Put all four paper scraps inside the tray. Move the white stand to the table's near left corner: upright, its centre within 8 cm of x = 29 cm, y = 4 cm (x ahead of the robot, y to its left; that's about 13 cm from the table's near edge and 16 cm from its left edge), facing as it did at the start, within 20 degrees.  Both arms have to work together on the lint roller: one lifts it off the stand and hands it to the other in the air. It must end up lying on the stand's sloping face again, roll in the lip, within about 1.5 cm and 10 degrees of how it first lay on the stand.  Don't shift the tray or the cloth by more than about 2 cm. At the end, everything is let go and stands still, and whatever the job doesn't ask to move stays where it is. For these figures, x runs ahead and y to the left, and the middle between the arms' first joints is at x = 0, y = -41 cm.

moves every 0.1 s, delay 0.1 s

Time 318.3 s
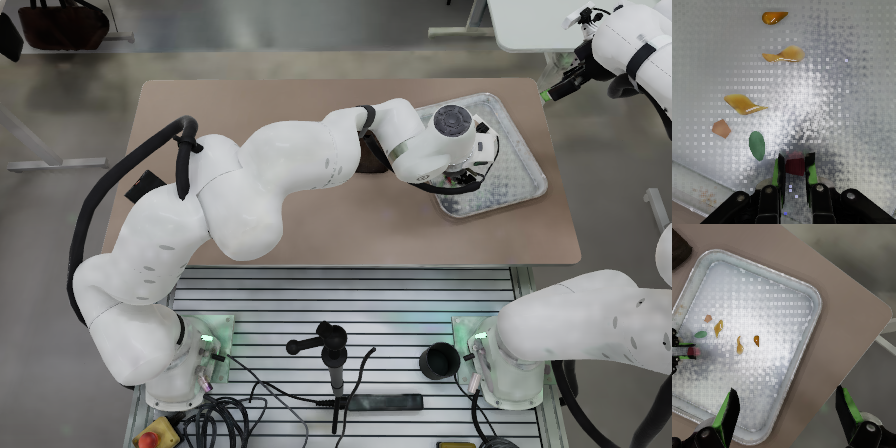C566 R632686422470590532573500568087e628608286 L584740395524594523570499428021e468644329

hold
hold
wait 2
L500499499501501500514
L500499499501501500508
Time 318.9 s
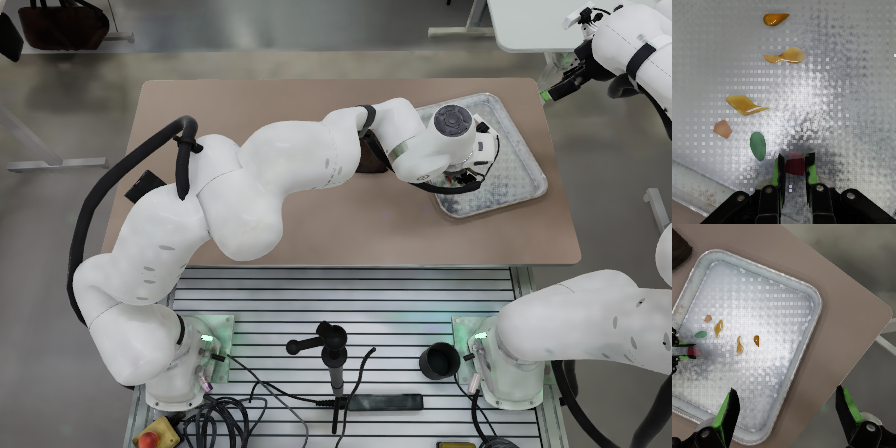C566 R632686422470590532573500568087e628608286 L584740395524594523570500428021e467643329

L493488501500501501508
L486478504
L476475504499503501500
L471482502499505501500
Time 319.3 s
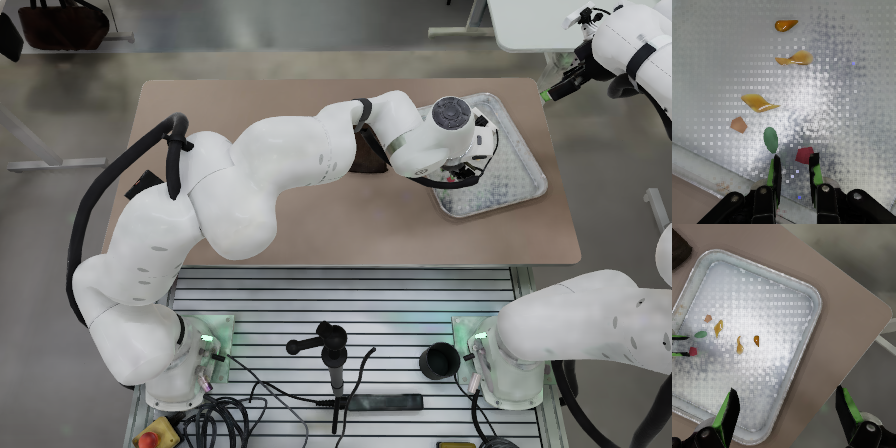C566 R632686422470590532573500568087e628608286 L581734397524594524569501428028e464640328

L467490504499505502500
L468490505499505501500
L467491503498505501500
L466493503499505501500
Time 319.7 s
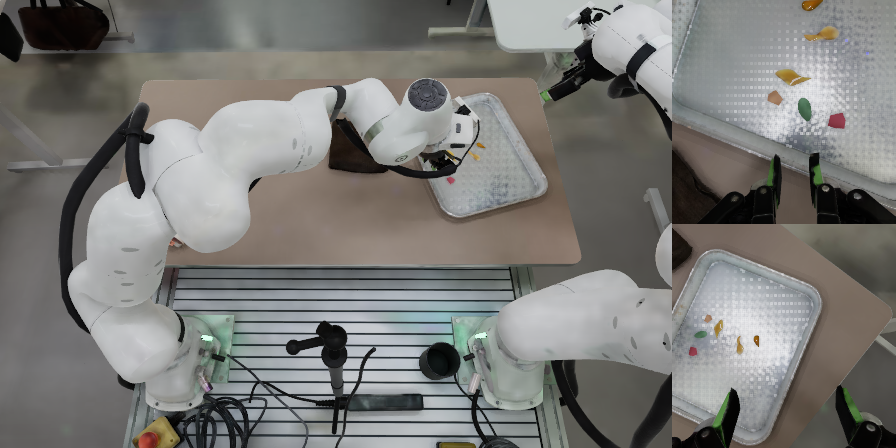C566 R632686422470590532573500568087e628608286 L567728399523595521564502423028e456631327

L466494504499505501500
L468494503499505501500
L467495504499505501500
L467496504499505502500
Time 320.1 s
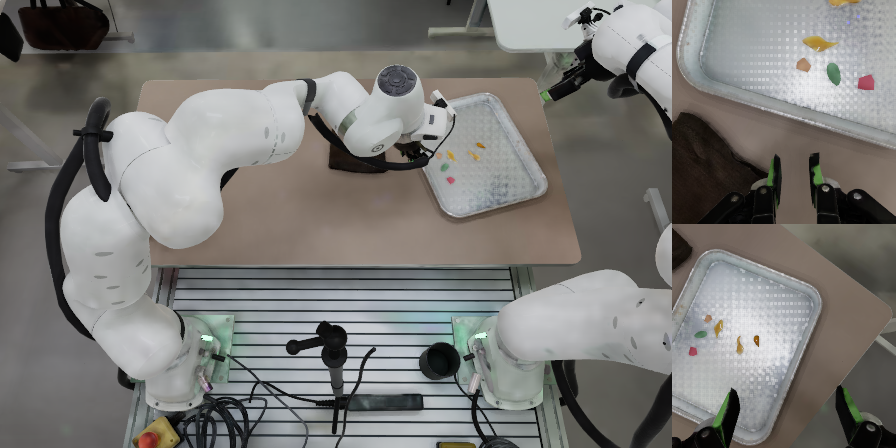C566 R632686422470590532573500568087e628608286 L553726402522596519559503419028e447624325

L467496503499506501500
L467496504499505501500
L465497504499505501500
L467497504499505502500
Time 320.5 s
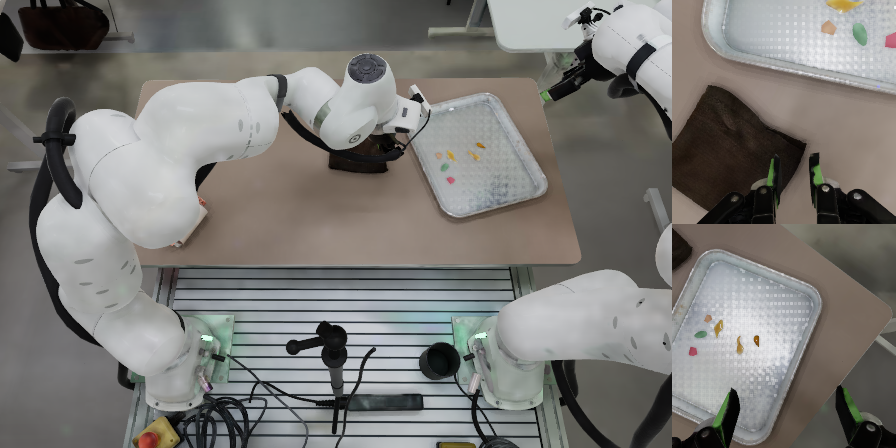C566 R632686422470590532573500568087e628608286 L538724404520597517554503416028e440620323

L467498503499505501500
L467498504499505501500
L466498504499505501500
L467498504499505501500
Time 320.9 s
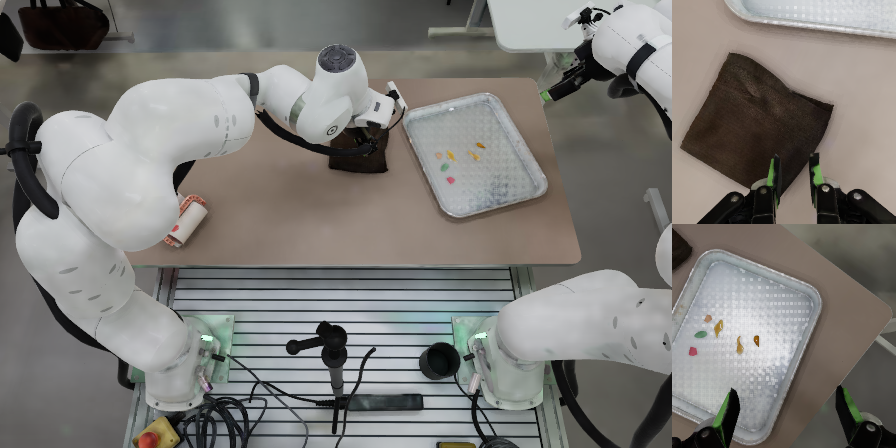C566 R632686422470590532573500568087e628608286 L523723407519597514548504412028e434616320

L467499503499506502500
L466499504499506502500
L467499505499505501500
L467499505499505501500
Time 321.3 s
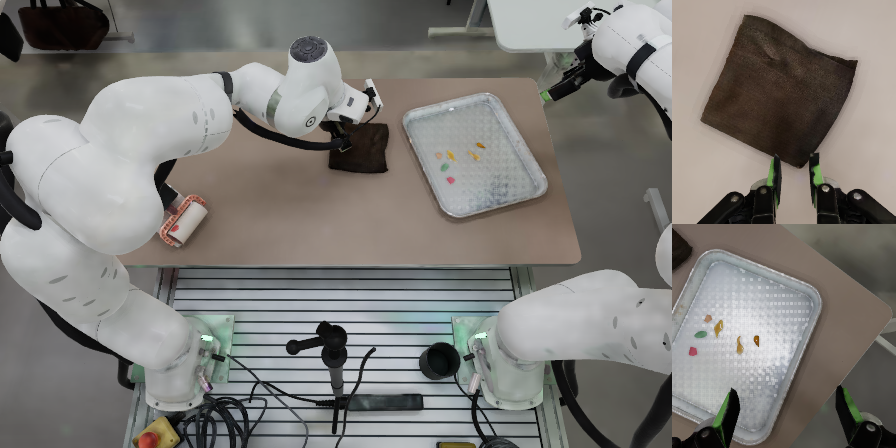C566 R632686422470590532573500568087e628608286 L509723409517598512541504409028e429614317

L466500504500505501500
L467500504499505502500
L466500504499505502500
L467500505499505501500
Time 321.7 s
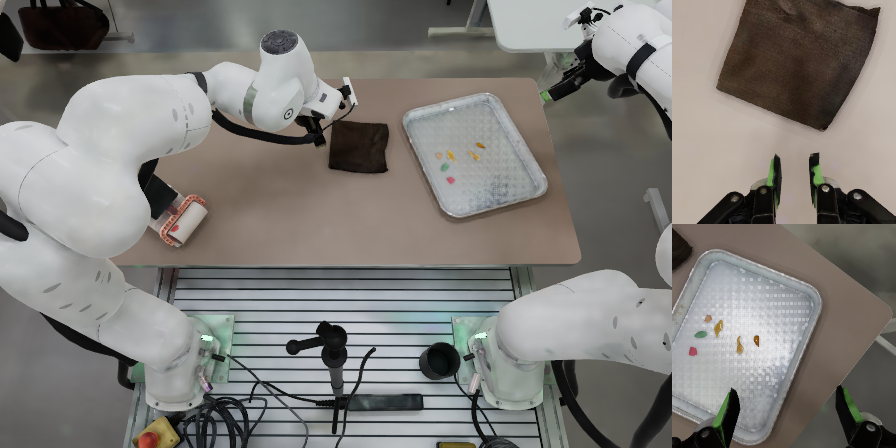C566 R632686422470590532573500568087e628608286 L494723412515598510535504407028e425612314

L467500504500505501500
L467501504499505501500
L467501504499505502500
L466501505499505501500
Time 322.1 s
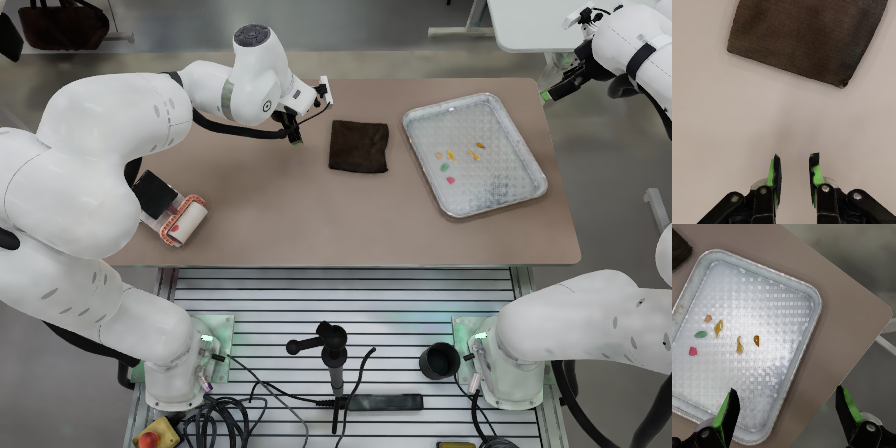C566 R632686422470590532573500568087e628608286 L480723414513599508529504404028e422611312

L466501505499505501500
L467501505499505501500
L468502505499505502500
L468502504500505502500
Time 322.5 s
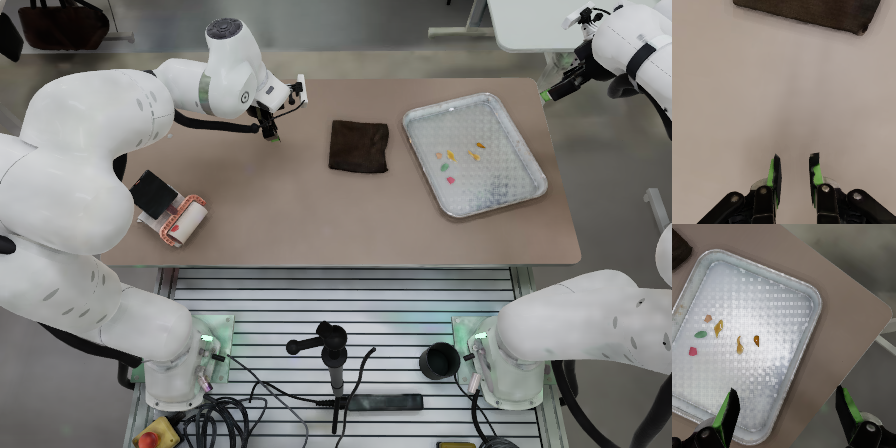C566 R632686422470590532573500568087e628608286 L465724417512599506523503403028e419610311

L466502505500505502500
L465502505500505502500
L466503505499505502500
L467503505499505502500
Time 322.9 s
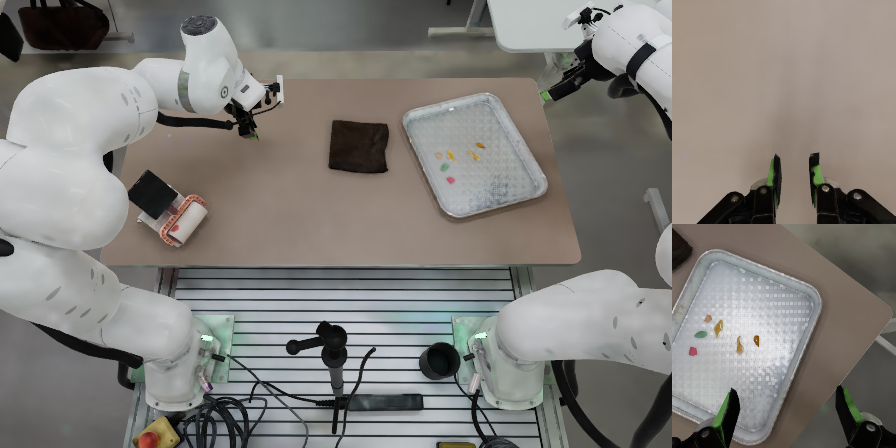C566 R632686422470590532573500568087e628608286 L451725419509599505517504401028e417610311

L467503506499505501500
L466504507499505501500
L467505507499505502500
L468505507499505502500
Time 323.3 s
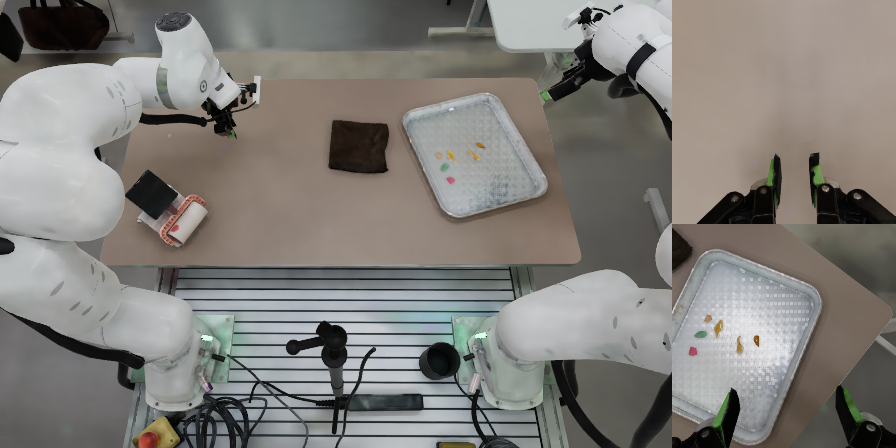C566 R632686422470590532573500568087e628608286 L436726422508600504510503401028e415610313

L468505506500505502500
L466505506500505501500
L467506507500504502500
L467507508499504502500
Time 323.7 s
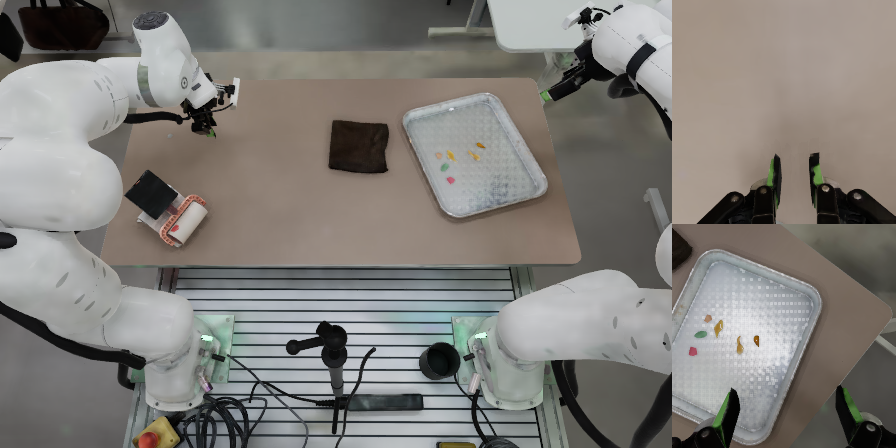C566 R632686422470590532573500568087e628608286 L422728424505600503504502400028e413611315

L468508508499505502500
L467508507499505501500
L467508506499504501500
L468509507500504502500
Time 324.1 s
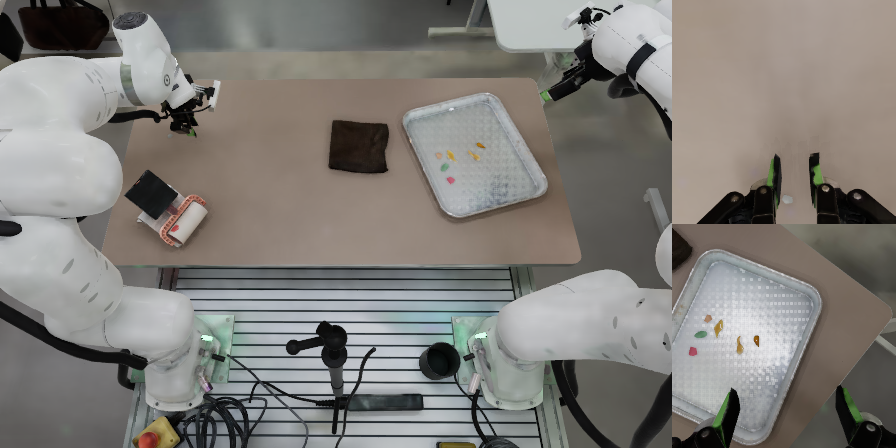C566 R632686422470590532573500568087e628608286 L407731427503600501498501400028e411612319

L482506505500503501500
L485507504500503501500
L484507504500503501500
L479509505
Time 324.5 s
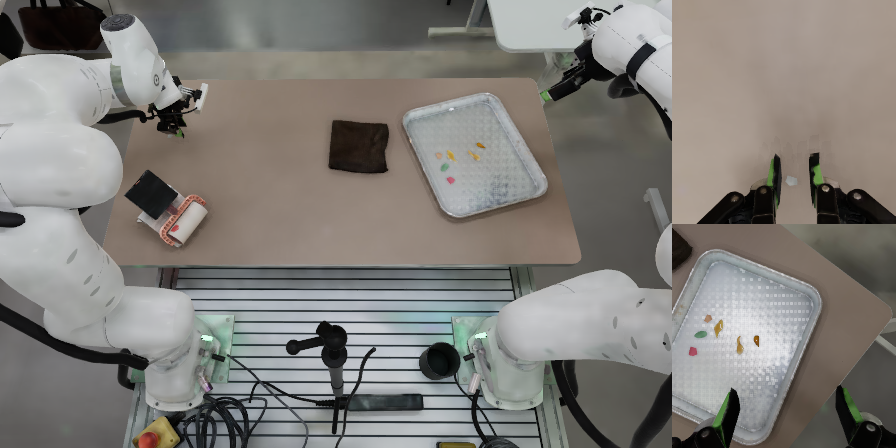C566 R632686422470590532573500568087e628608286 L398734428501600501495501400028e410614322

L489506504
L495505503500502500500
L494506502
L491508503
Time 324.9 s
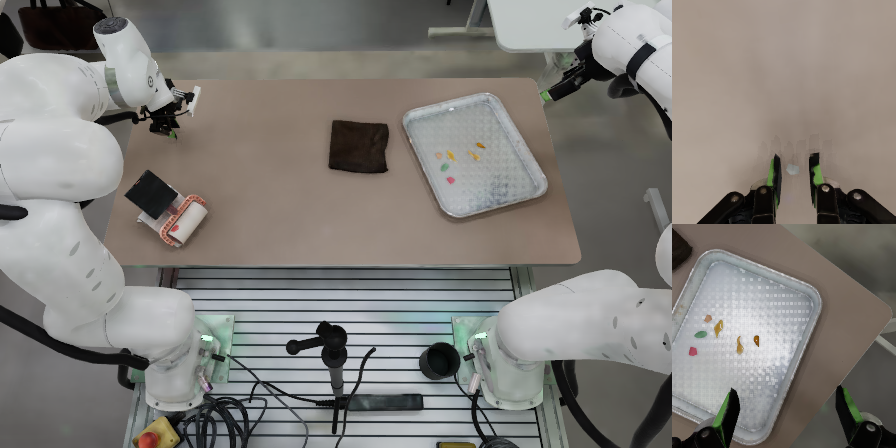C566 R632686422470590532573500568087e628608286 L393737429501600501493501400028e409615324

L493506503
L496504503500502500500
L496504502
L495505502
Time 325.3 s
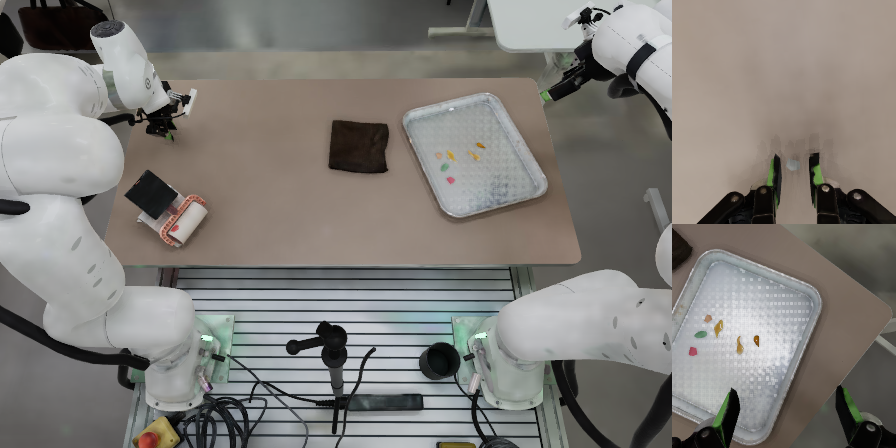C566 R632686422470590532573500568087e628608286 L390739429500600501492501400028e408616326

L494506502
L497503502
L500501502
L502500502
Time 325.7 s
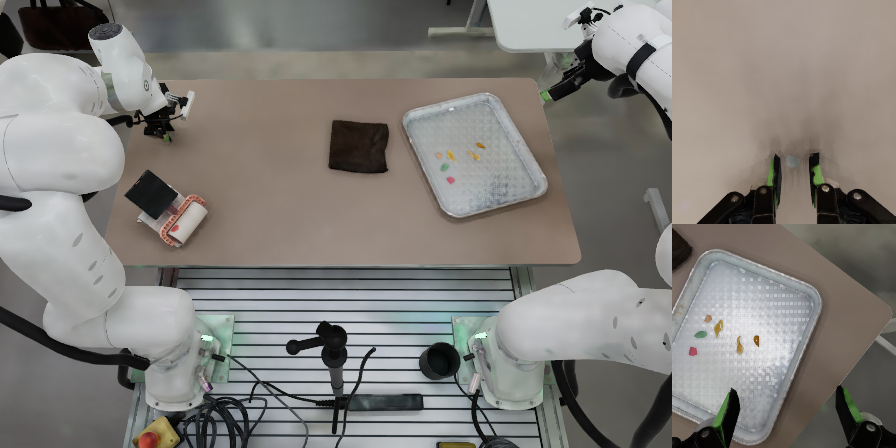C566 R632686422470590532573500568087e628608286 L388741429500600501492501400028e408616327

hold
hold
hold
hold
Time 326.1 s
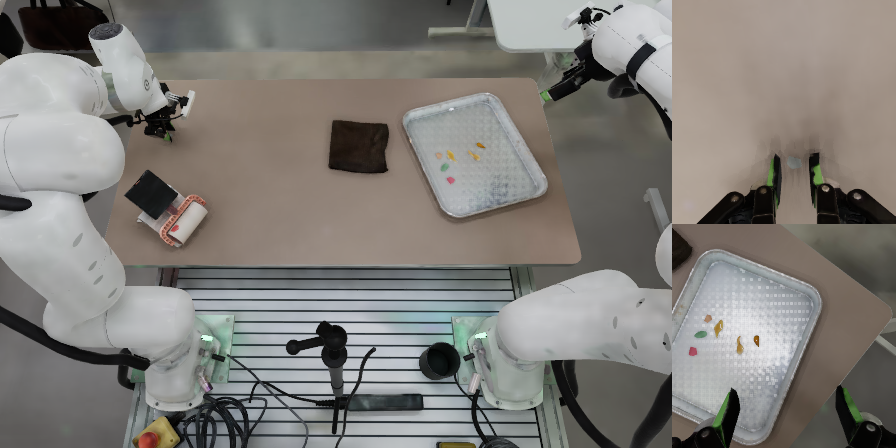C566 R632686422470590532573500568087e628608286 L389741430500600501492501400028e408616328

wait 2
L499501500
L499502500
L499503500
L500503501
L500503500
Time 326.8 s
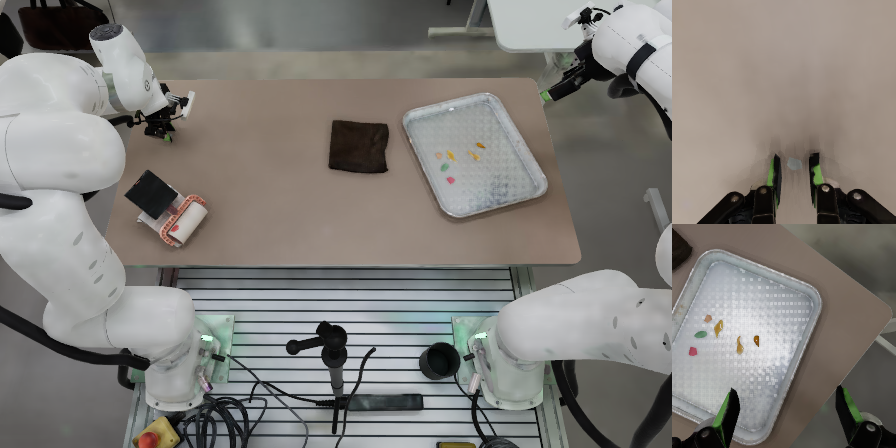C566 R632686422470590532573500568087e628608286 L388742430501600501491501400028e408617328

L500503500
L500503500
L500503500
L500500500
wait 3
L500500500500500500472
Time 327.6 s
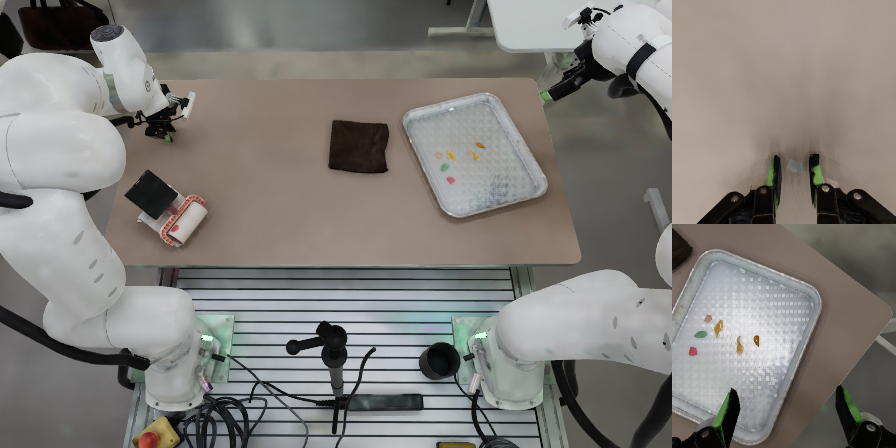C566 R632686422470590532573500568087e628608286 L388742430501600501491501400028e408617328

L500500500500500500472
L500500500500500500475
L500500499500500500484
L500500499500500500487
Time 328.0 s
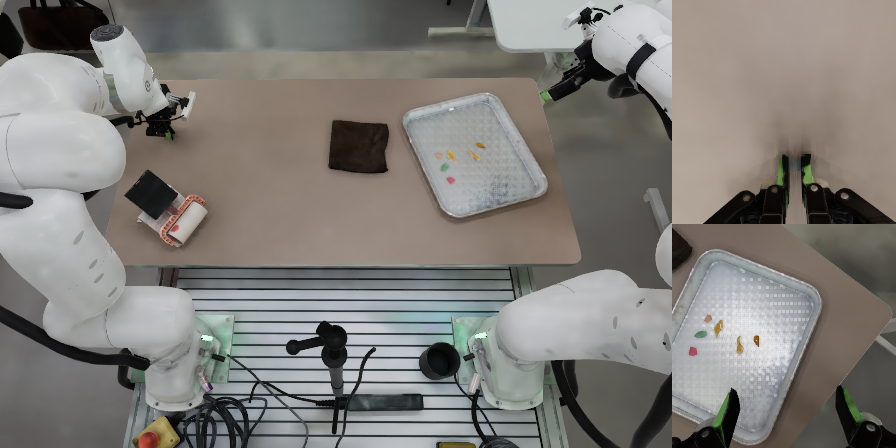C566 R632686422470590532573500568087e628608286 L388742430501600501491501400013e408617328

L500500499500500500488
L500500500500500500488
hold
L510492497
L520484494500498499490
L529480491500497499490
L529483491500496499490
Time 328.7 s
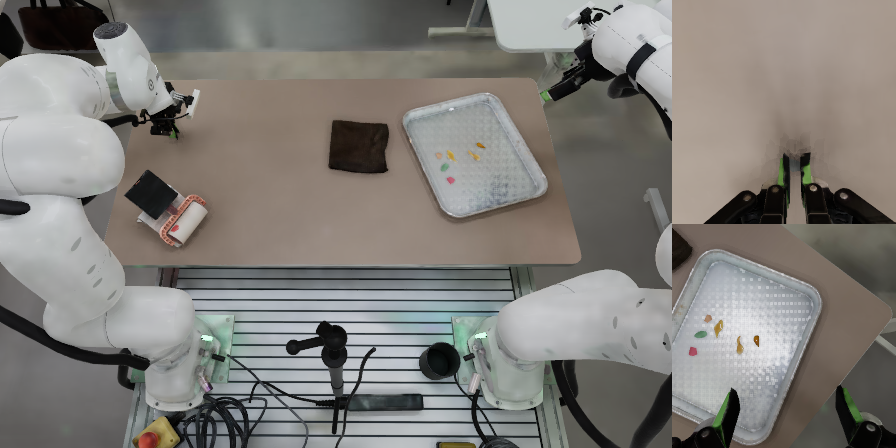C566 R632686422470590532573500568087e628608286 L394738429502600501493501400012e409615325

L530489492500496499490
L532490492500496499490
L532490492500496499490
L532491492501496499490
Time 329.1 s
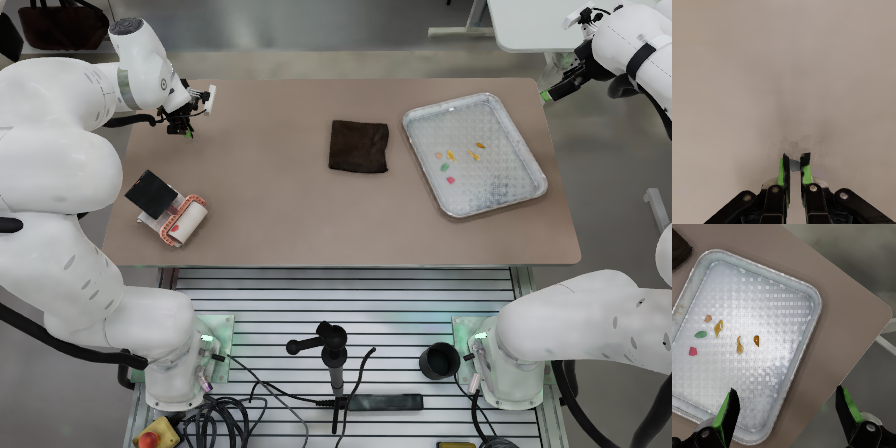C566 R632686422470590532573500568087e628608286 L407734425503600501498502400012e411612319

L532492492501496498490
L533492492501496498490
L533493492500496498490
L533493493500495499490
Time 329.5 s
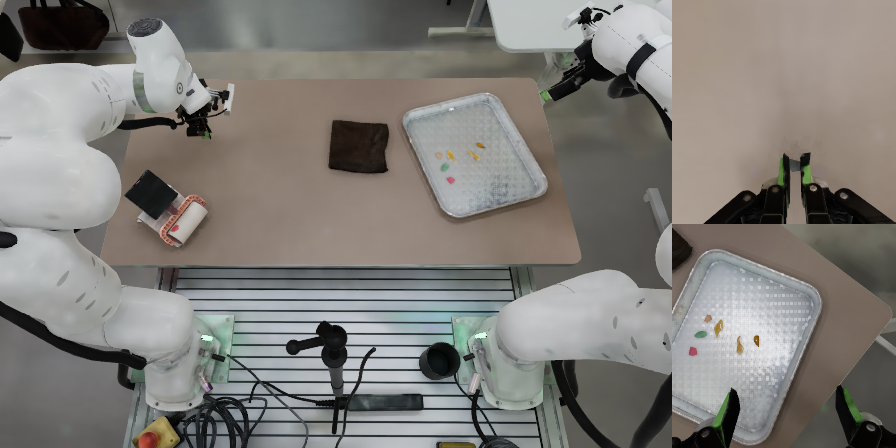C566 R632686422470590532573500568087e628608286 L421731422506600503504503400012e413611314

L533494492500495499490
L532493492501496499490
L532494492501496498490
L533495493501496498490
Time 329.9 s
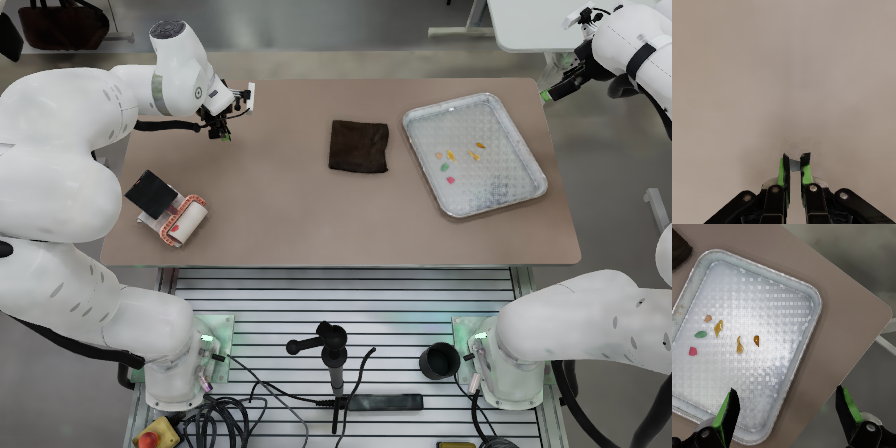C566 R632686422470590532573500568087e628608286 L435728419508600504510503401012e415610311

L534496493500496498490
L534495493501495499490
L532495493501495499490
L532495492501496499490
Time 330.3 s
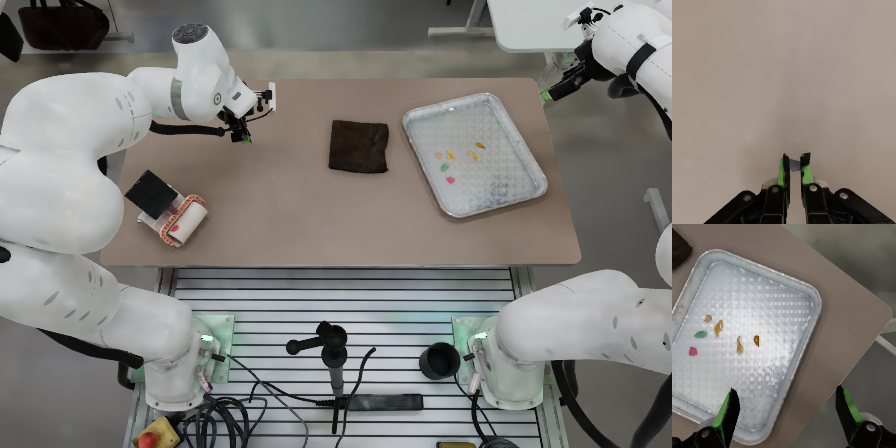C566 R632686422470590532573500568087e628608286 L450727416510599505517503401012e417610309

L533496493500496498490
L534496494501495498490
L533496494501495498490
L533497493501496499490
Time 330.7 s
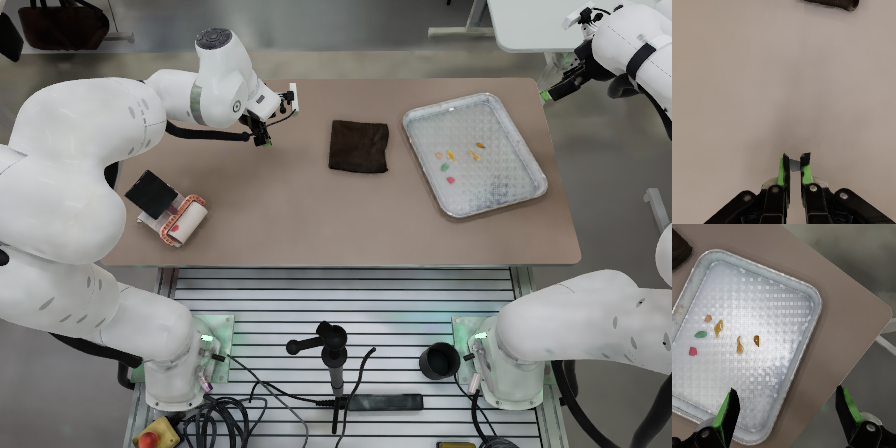C566 R632686422470590532573500568087e628608286 L464725412512599507523504403012e418609308

L533497493500496498490
L534497494500496498490
L534498495500495498490
L534498495501495499490
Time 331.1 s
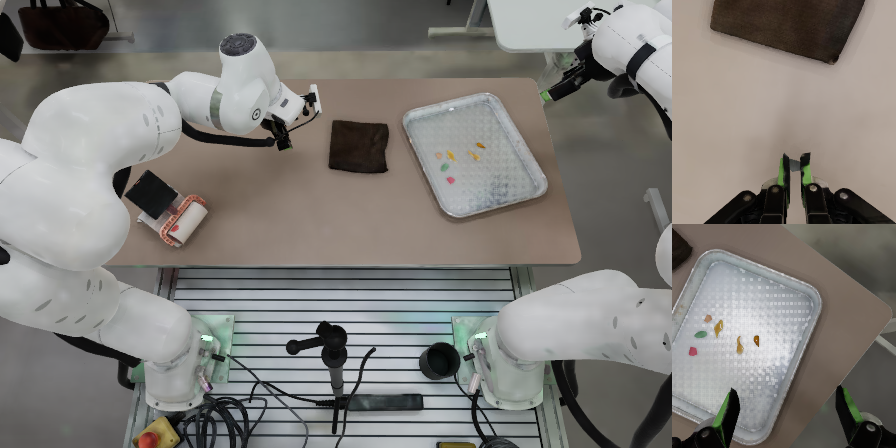C566 R632686422470590532573500568087e628608286 L477724409514599508529504404012e420610308

L534498495501496499490
L533498495501496499490
L534498495501496499490
L534499495501495499490
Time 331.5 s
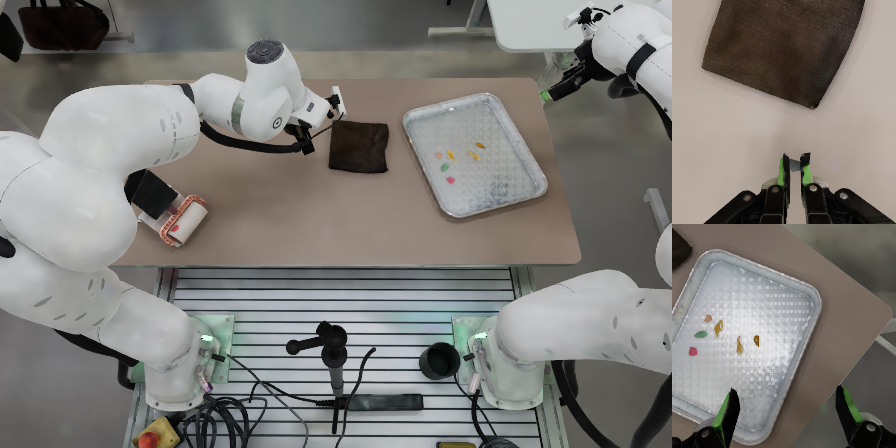C566 R632686422470590532573500568087e628608286 L492724406516598510535504406012e423610309

L534499495500495499490
L533499495500496499490
L534499495501496498490
L534499494501495498490
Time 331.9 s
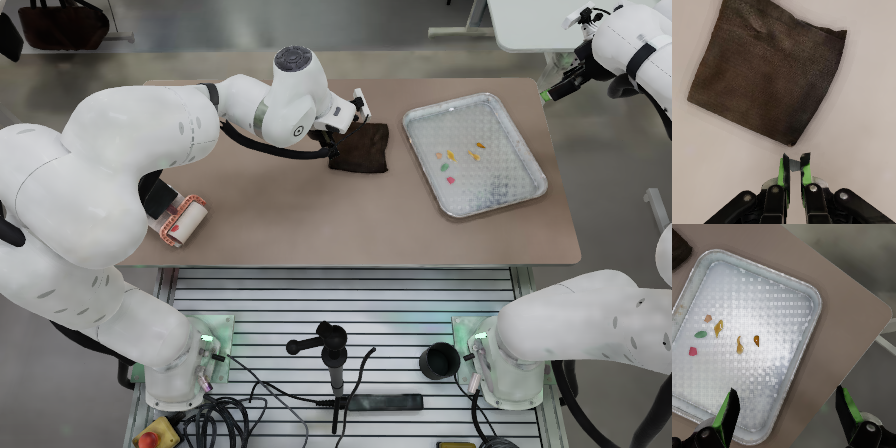C566 R632686422470590532573500568087e628608286 L504724403517598511540503408012e426611312

L533500494501495499490
L534500496501496499490
L535500496501496499490
L534501495501496499490
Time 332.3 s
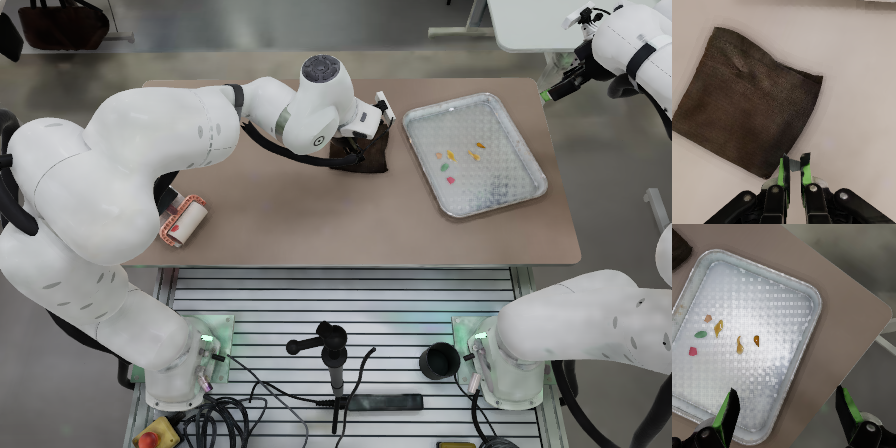C566 R632686422470590532573500568087e628608286 L520724400520597513546503411012e431613315

L534500495501495499490
L534500495501495499490
L534501495501496499490
L534502495501496499490
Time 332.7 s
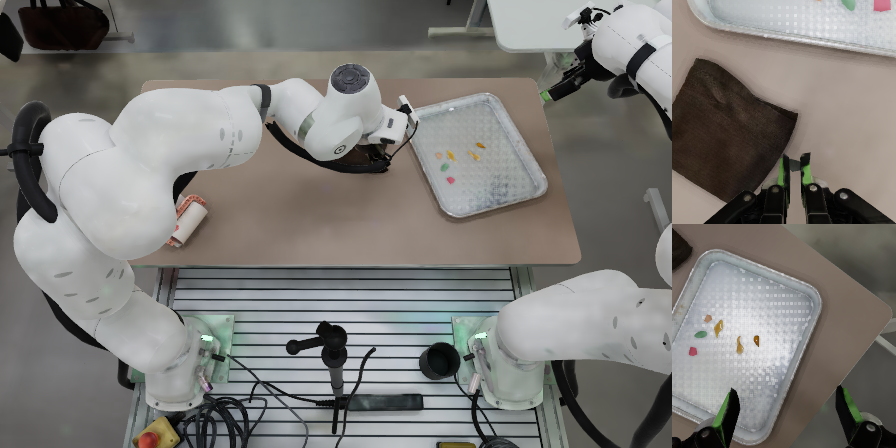C566 R632686422470590532573500568087e628608286 L534724396521597515552503415012e436616318

L534502495501495499490
L534502496501495499490
L534503496501496499490
L533504496501496499490
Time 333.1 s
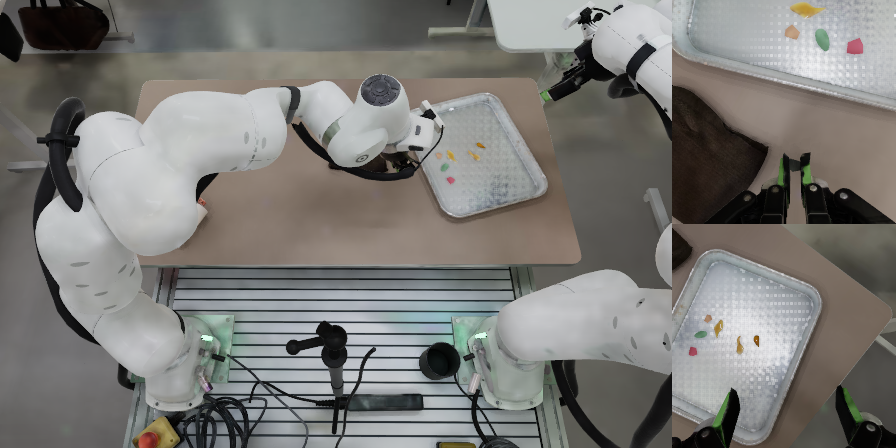C566 R632686422470590532573500568087e628608286 L549726393522596517557502418012e443620321

L533504496501495499490
L534504495501495499490
L533505495501496499490
L533506496501496499490
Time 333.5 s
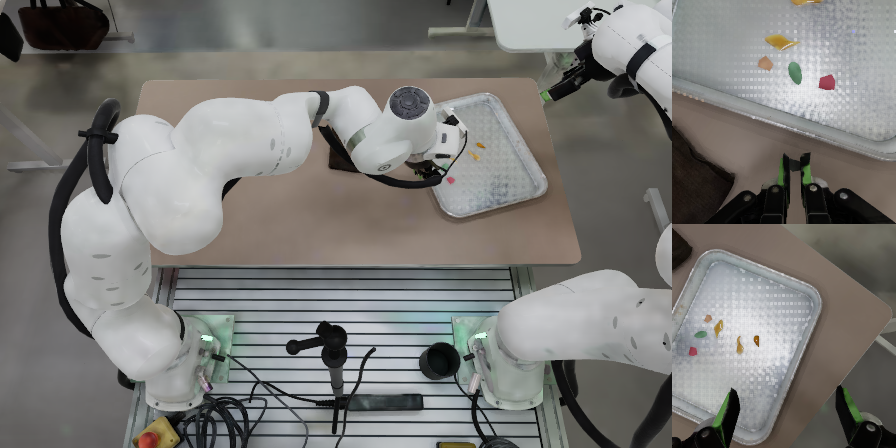C566 R632686422470590532573500568087e628608286 L563728390524595519562501422012e450626324

L533507497501495499490
L533508496502495500490
L519505498
L516505499501498500490
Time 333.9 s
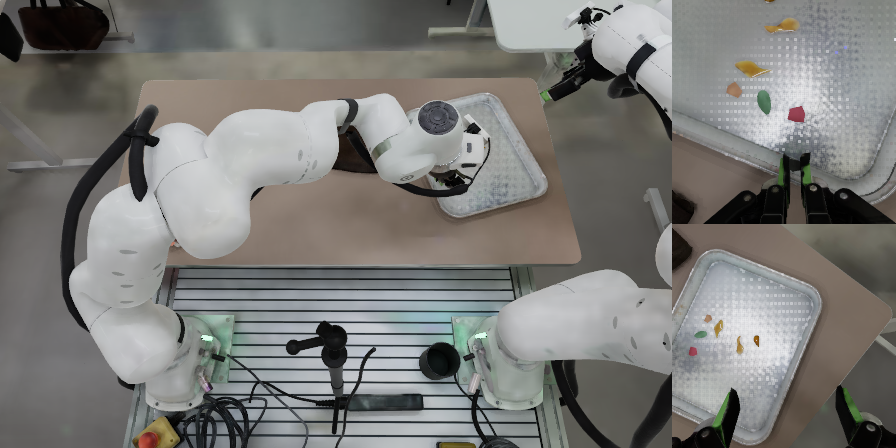C566 R632686422470590532573500568087e628608286 L576731387524595522566500425012e459632325

L515505501
L520509498501498499490
L513506498
L507503501
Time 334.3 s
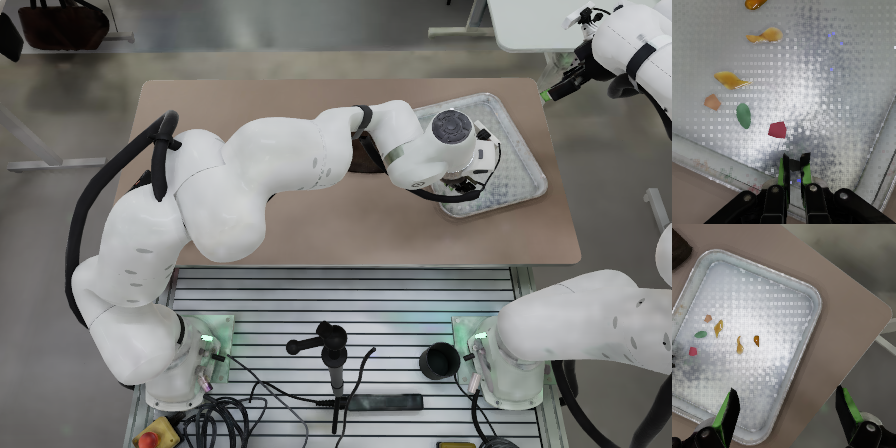C566 R632686422470590532573500568087e628608286 L582735386525594522568500427012e463637326

L506505502
L507509500500498500490
L508507500
L506503501
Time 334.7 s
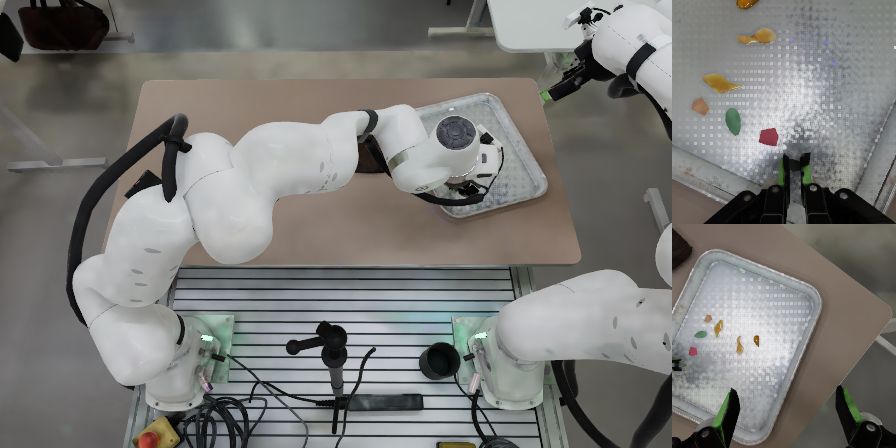C566 R632686422470590532573500568087e628608286 L584738386525594522569499428012e465639326

L505503501
L505505501
L506504501
L504502501
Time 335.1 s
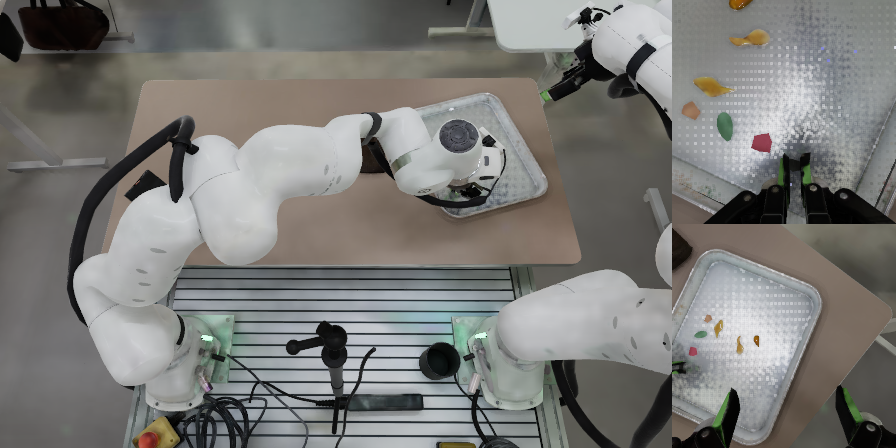C566 R632686422470590532573500568087e628608286 L586739385525594522569499428012e467641326

hold
L500499502
L500499502
hold
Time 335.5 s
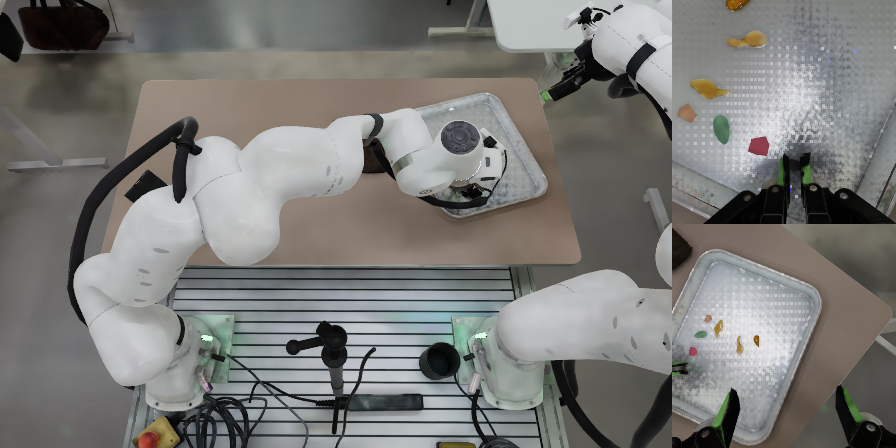C566 R632686422470590532573500568087e628608286 L587740385525594523569499428012e468642326

hold
hold
hold
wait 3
L500499500500500500528
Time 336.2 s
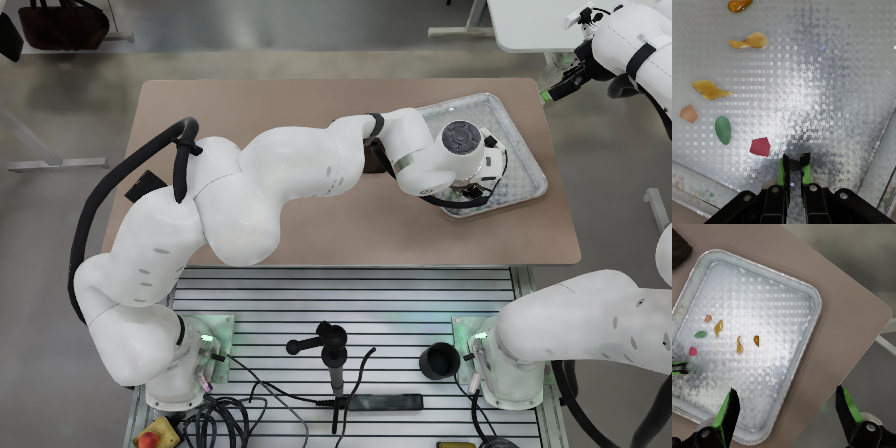C566 R632686422470590532573500568087e628608286 L587740386525594523569500428012e468642326

L500499500500500500528
L497490498500500500532
L494481496500500500523
L491473494500500500520
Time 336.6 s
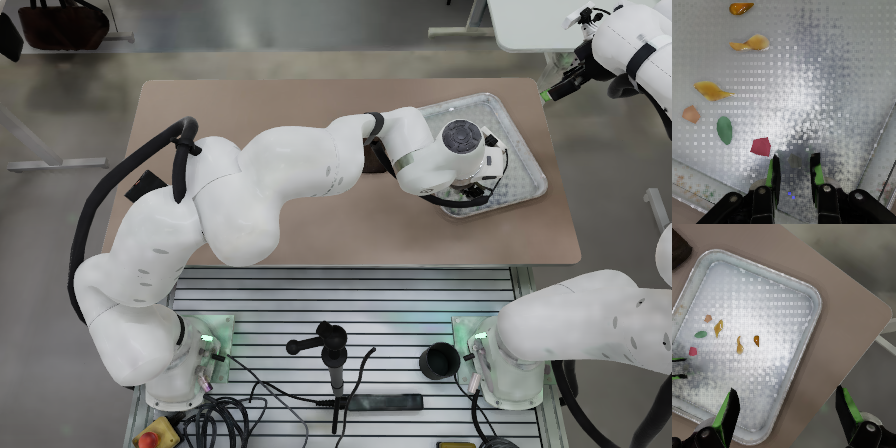C566 R632686422470590532573500568087e628608286 L587737386525594524569500428034e467641326

L490473493500500500511
L490476494499500500509
L490476494499500500505
L491474494499500500510
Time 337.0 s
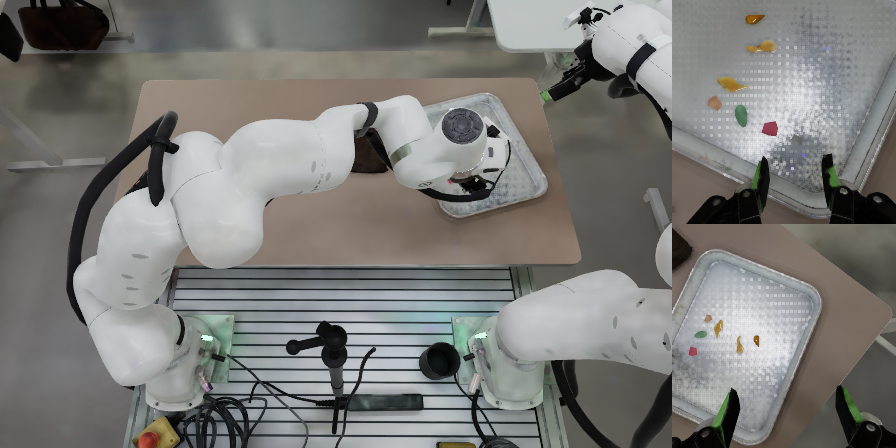C566 R632686422470590532573500568087e628608286 L583726384524594524570500428053e462634323

L491474493499500500505
L494485495
L497497498
L500504499
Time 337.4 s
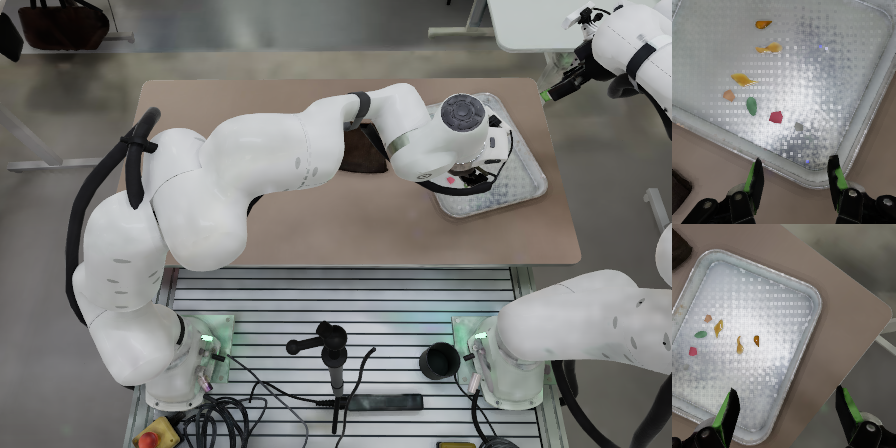C566 R632686422470590532573500568087e628608286 L581717382524594524570500429060e459630320

hold
hold
hold
hold
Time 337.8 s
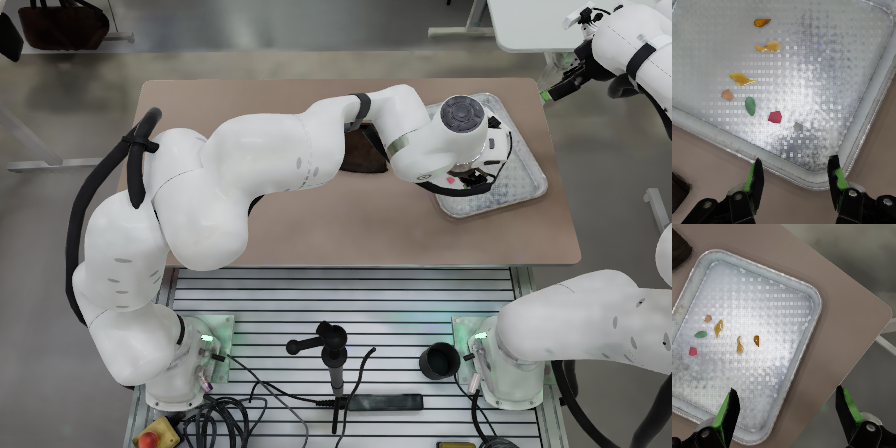C566 R632686422470590532573500568087e628608286 L581718382524594524570500429060e459630321

hold
hold
hold
hold
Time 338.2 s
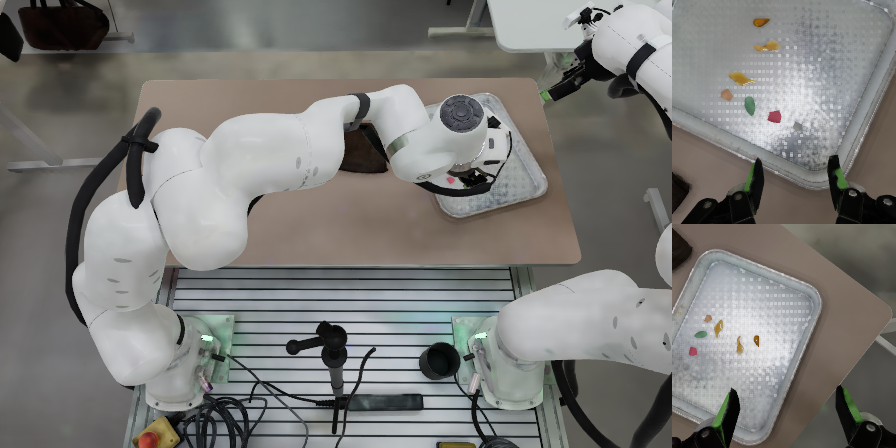C566 R632686422470590532573500568087e628608286 L581718382524594523570500428060e459630321

hold
hold
hold
hold
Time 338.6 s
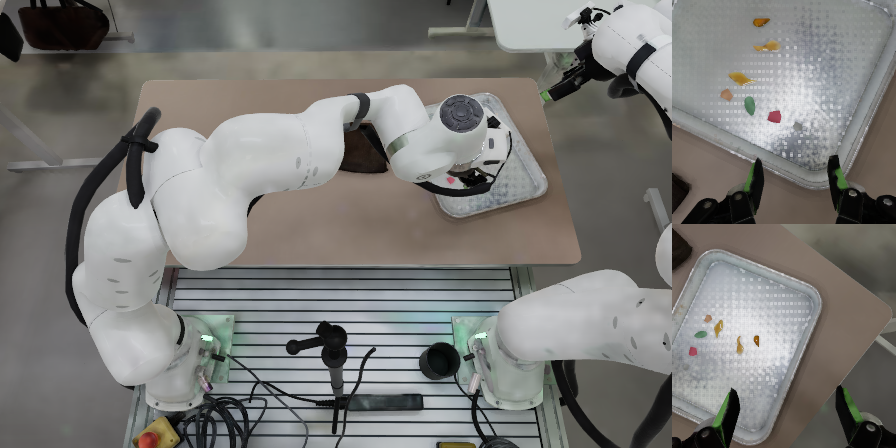C566 R632686422470590532573500568087e628608286 L581718382524594523570500428060e459630321

hold
hold
hold
hold
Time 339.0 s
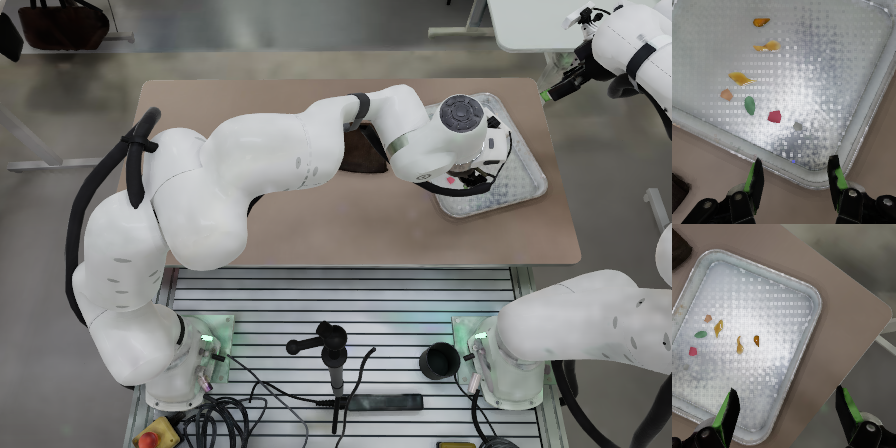C566 R632686422470590532573500568087e628608286 L581718382524594523570500428060e459630321

done
